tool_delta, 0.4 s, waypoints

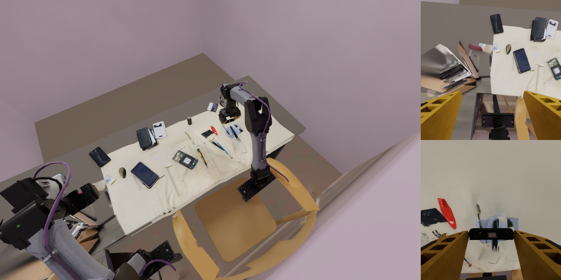R 115 875 680, 1 100 -1, 92 0 40, 65. L -453 629 141, -27 88 38, 80 -1 59, 93. Camera 939, 0 85 52, 100 0 0

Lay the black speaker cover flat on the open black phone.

R451363480500500503494 L500500500
